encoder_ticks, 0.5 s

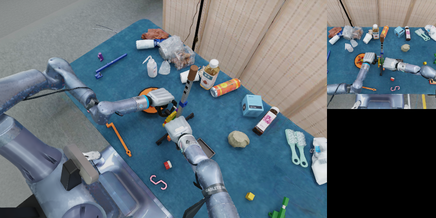R joints 56 -66 31 -93 -13 -11 -95, 372 -81 128, -22 -7 -97, 31 94 -14, 49, tips -10 91 124, -22 132 145, -24 79 88, -41 80 80, -57 82 66. L joints -54 -104 -40 -96 10 67 71, 455 36 89, 1 -51 -86, 100 -5 4, 20, tips 0 98 118, 19 116 147, 19 78 80, 37 82 73, 54 83 64. Camera 181 -221 850, 32 34 -89, 73 -68 0
2688,1299,2398,984,1899,1922,966,49,-10,91,124,-22,132,145,-24,79,88,-41,80,80,-57,82,66,1428,864,1591,956,2167,2812,2857,20,0,98,118,19,116,147,19,78,80,37,82,73,54,83,64

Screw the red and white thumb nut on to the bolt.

2733,1172,2323,1325,1955,1606,1084,56,-10,92,124,-22,132,145,-24,79,88,-41,80,79,-57,83,66,1428,864,1591,956,2167,2812,2857,0,0,98,118,19,116,147,19,78,80,37,82,73,54,83,64
